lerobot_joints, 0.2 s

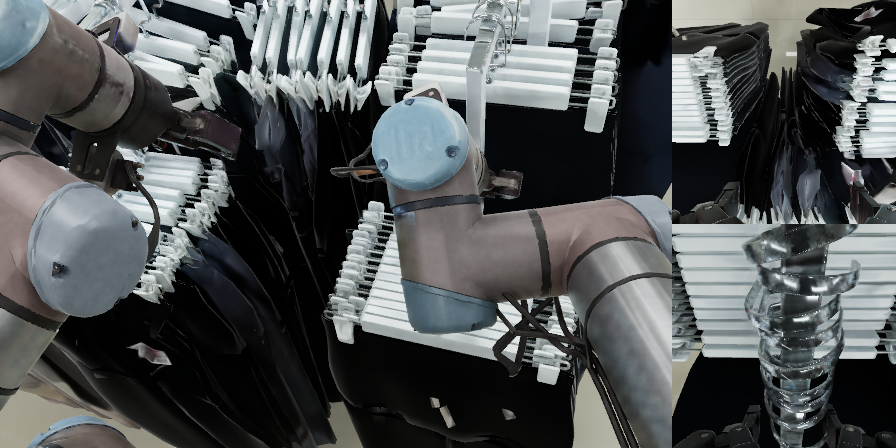R joints 112 -94 116 -144 -102 19, 490 29 1230, 57 0 -82, 0 100 0, 54. L joints 73 -126 112 -103 -82 -14, 376 309 1367, 48 -1 -88, 1 100 -1, 88. Camera -37 -91 1860, 53 33 -78, 33 -93 -17
{"right_j1.pos": 111.7, "right_j2.pos": -94.2, "right_j3.pos": 115.8, "right_j4.pos": -144.3, "right_j5.pos": -102.1, "right_j6.pos": 18.9, "right_grip.pos": 62, "left_j1.pos": 72.6, "left_j2.pos": -126.0, "left_j3.pos": 111.7, "left_j4.pos": -102.9, "left_j5.pos": -82.4, "left_j6.pos": -14.5, "left_grip.pos": 100}

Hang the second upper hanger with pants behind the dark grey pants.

{"right_j1.pos": 112.1, "right_j2.pos": -94.5, "right_j3.pos": 116.5, "right_j4.pos": -144.5, "right_j5.pos": -102.3, "right_j6.pos": 19.2, "right_grip.pos": 79, "left_j1.pos": 72.6, "left_j2.pos": -126.0, "left_j3.pos": 111.7, "left_j4.pos": -102.9, "left_j5.pos": -82.4, "left_j6.pos": -14.5, "left_grip.pos": 100}
